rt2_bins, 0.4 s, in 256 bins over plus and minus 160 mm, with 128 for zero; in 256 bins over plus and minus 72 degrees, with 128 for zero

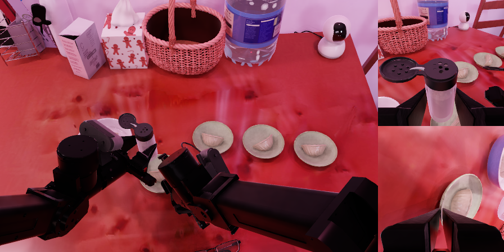R 351 63 25, 48 38 -79, 61 50 61, 4. L 408 118 117, 78 -52 -34, -55 -83 -1, 38. Camera 8 -18 708, 60 6 -79, 6 -100 -3

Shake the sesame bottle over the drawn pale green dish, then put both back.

0 128 128 128 128 128 128 255 129 129 128 128 128 128 255
